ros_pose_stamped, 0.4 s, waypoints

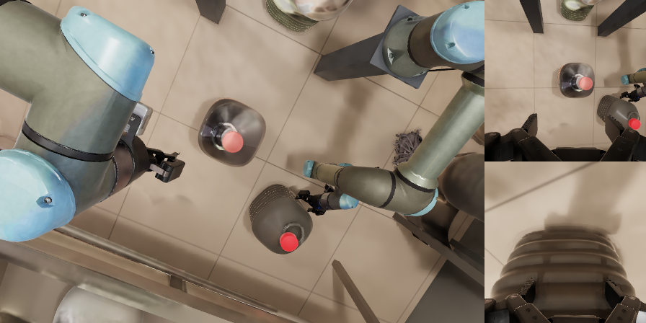R -646 -473 149, -52 22 -82, -38 -92 -1, 88. L -461 170 988, 0 -12 -99, 0 -99 12, 87. Camera -314 85 1531, -18 -14 -97, 43 -90 5
right_pose: {position: {x: -0.6465, y: -0.4726, z: 0.1487}, orientation: {x: -0.937, y: 0.185, z: 0.290, w: 0.061}}
right_gripper: {position: 0.0876}
left_pose: {position: {x: -0.4606, y: 0.1697, z: 0.9882}, orientation: {x: 0.998, y: 0.000, z: -0.001, w: 0.059}}
left_gripper: {position: 0.0870}

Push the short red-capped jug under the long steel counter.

right_pose: {position: {x: -0.6447, y: -0.4730, z: 0.1518}, orientation: {x: -0.936, y: 0.186, z: 0.292, w: 0.061}}
left_pose: {position: {x: -0.4605, y: 0.1699, z: 0.9880}, orientation: {x: 0.998, y: 0.000, z: -0.001, w: 0.058}}
left_gripper: {position: 0.0871}
